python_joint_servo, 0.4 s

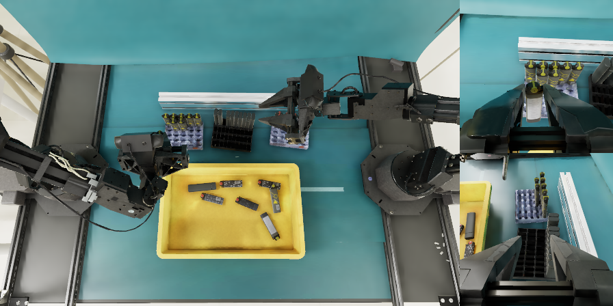R joints -28 -10 49 122 25 -134, 132 -65 183, 8 91 -40, 100 -8 1, 31. L joints -20 1 38 56 87 -135, 83 191 154, 88 1 -47, 3 -100 3, 19. Camera -158 24 806, 29 -1 -96, 0 -100 1
right.servo_j([-0.482, -0.176, 0.849, 2.129, 0.428, -2.337])
right.gripper.move(0.031)
left.servo_j([-0.342, 0.012, 0.672, 0.978, 1.514, -2.362])
left.gripper.move(0.019)

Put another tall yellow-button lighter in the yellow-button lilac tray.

right.gripper.move(0.032)
left.servo_j([-0.216, 0.160, 0.800, 1.234, 1.521, -2.582])
left.gripper.move(0.005)
